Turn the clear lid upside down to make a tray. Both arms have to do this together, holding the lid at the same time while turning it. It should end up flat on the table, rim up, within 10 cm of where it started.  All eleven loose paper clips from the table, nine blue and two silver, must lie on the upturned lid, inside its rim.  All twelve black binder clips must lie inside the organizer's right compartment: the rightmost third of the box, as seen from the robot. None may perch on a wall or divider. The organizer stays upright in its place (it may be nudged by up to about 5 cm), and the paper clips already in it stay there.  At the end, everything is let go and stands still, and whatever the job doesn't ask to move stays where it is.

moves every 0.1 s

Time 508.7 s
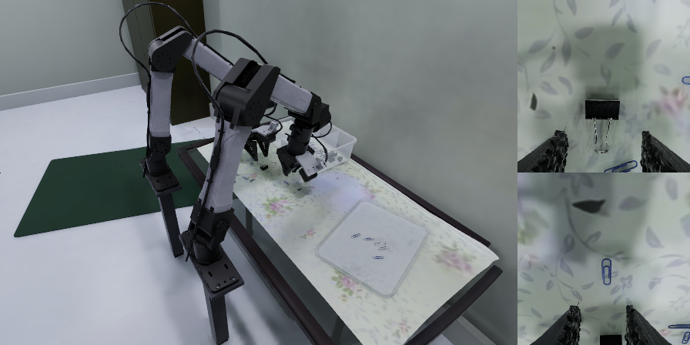C537 R522649449485597519420500440028 L502648472528591468427498432045

L501494500
hold
L498502500
hold
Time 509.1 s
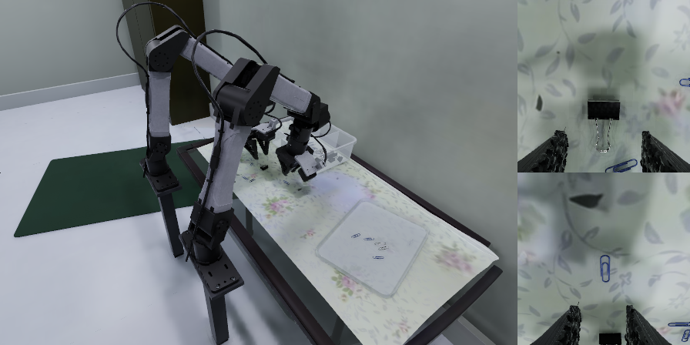C537 R522649450485597519420499440028 L502647472529590468426499432045

hold
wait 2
R502504501501500500500 L507508499501502499500
R503508502502500499500 L514515497502505497500
R502512503 L513523494501505499500
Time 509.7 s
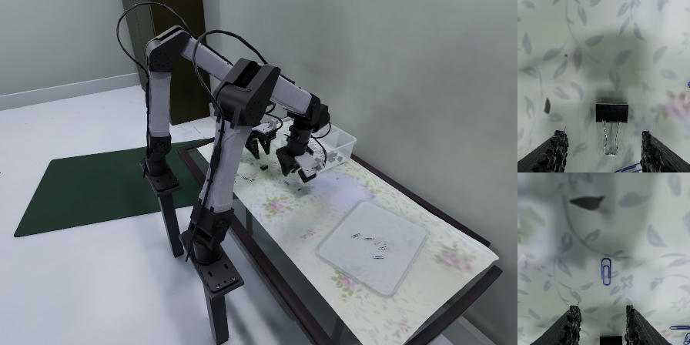C537 R522650450485597519420499440028 L504648473531590468426502433045

R501514503 L509530491500504502500
R501513504 L503528488499503504500
R500512505 L500523489499503504500
R499512505 L500516493499501503500
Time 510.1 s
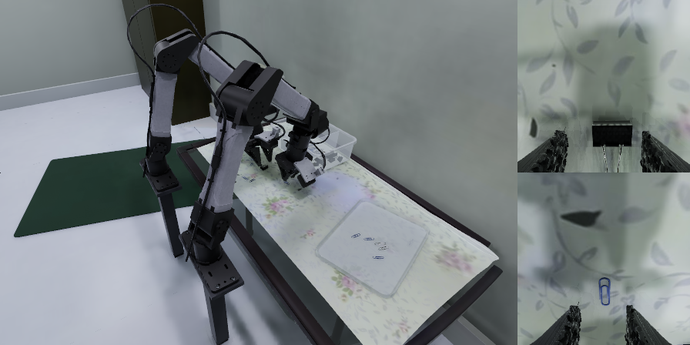C537 R522655450485597519420499440028 L505654471529590467424501435045

R498512505501499500500 L500513495
R497511503 L499511495
R497510503500499501500 L498511495499501503500
R498506502 L498511495499501504500
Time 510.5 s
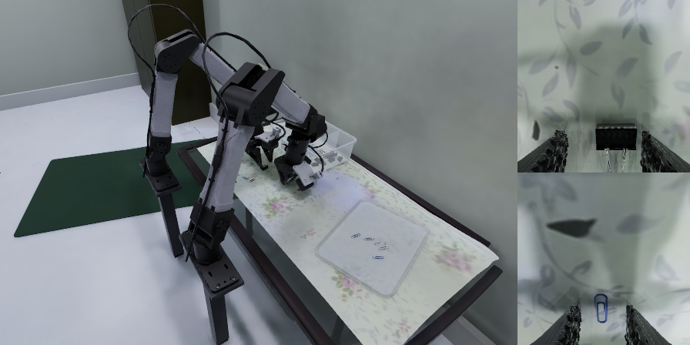C537 R521658450484597518420499439028 L506654471530590467424502435045

R499503502 L497511495499500504500
R499501502 L497509495499500503500
R499501502 L499504498
R499501502
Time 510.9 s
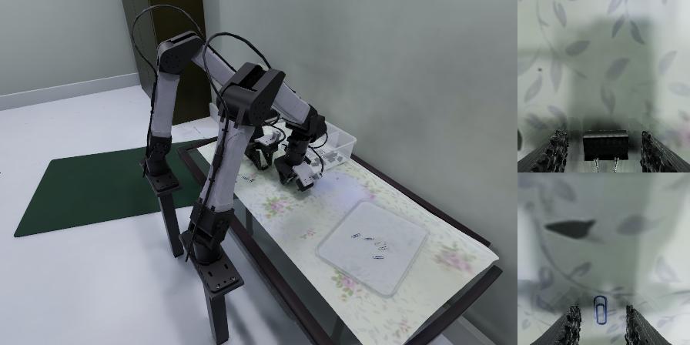C537 R521658450484597518421498439028 L505657469528590466423500436045

R499501502
R500501502
R499501502
R499501502501500500471 L500500500501500500460
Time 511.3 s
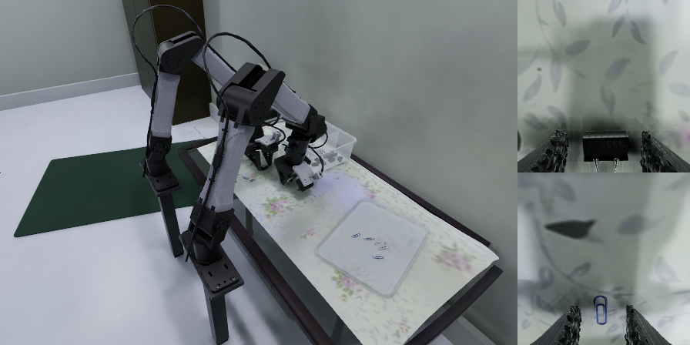C537 R521658450484597518421498439028 L505657469527590466423499436045

R499502502501500500471 L500500501501500500460
R499502502500500500489 L500500501501500500475
R499502501500500500495 L500500501501500500478
R499502501500500500495 L500500501501500500478
R499501501500500500495 L500500501501500500478
R499501501
R499502501
R499501501
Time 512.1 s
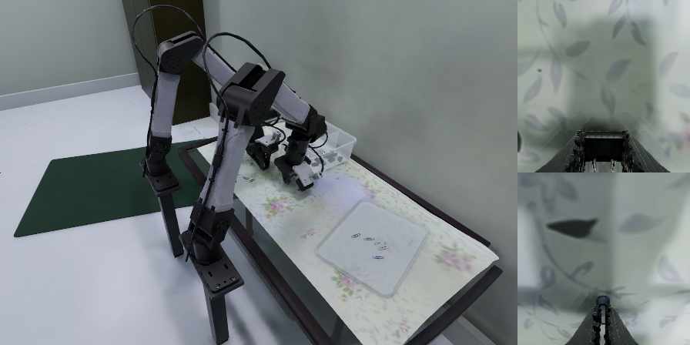C537 R521658450484597519420499440005 L505657469527590466423499436023

R499501501
R492492493497499503495 L489493498499500506490
R485483484493498506495 L479486495498499511490
R491463484494492503495 L482467503503498511490
R499442486497487499495 L487450511509497510490
R522437470500484494495 L515434515518500505490
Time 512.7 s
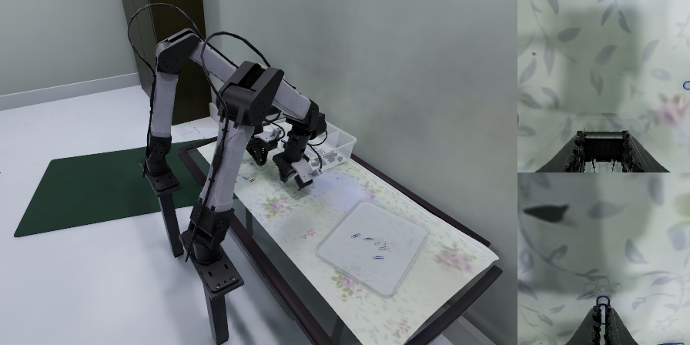C537 R519653448480597514424493435005 L504650471520593471424496435023

R538441448500484491495 L537429514525504503490
R548453425497485491495 L558433506527506500490
R554462415494485491495 L565444501526506501490
R554469415493483489495 L566465504520503500490
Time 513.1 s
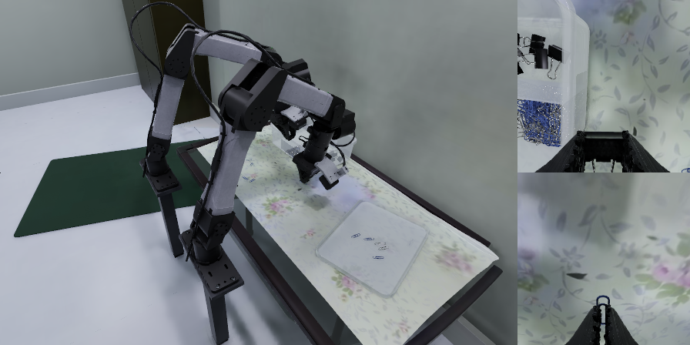C537 R534644430484598513429498429005 L529627470530595493420521444023

R553471417493481488495 L567476508515501497490
R552477416493481488495 L560488514510499496490
R553480416492481489495 L556494515507498494490
R553488416492483490495 L540512514504498498490
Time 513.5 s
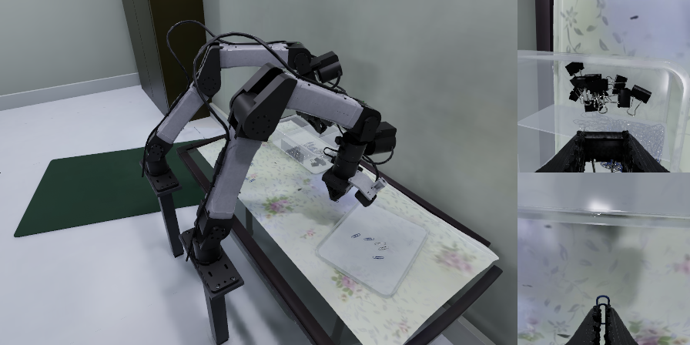C537 R549641409491599510436502423005 L551622471537593502421533447023

R552496417491485491495 L528527512502498502490
R548506423491488492495 L510541509501498508490
R548508431491491491495 L499548507500499512490
R538514449492493492495 L492546506500499512490
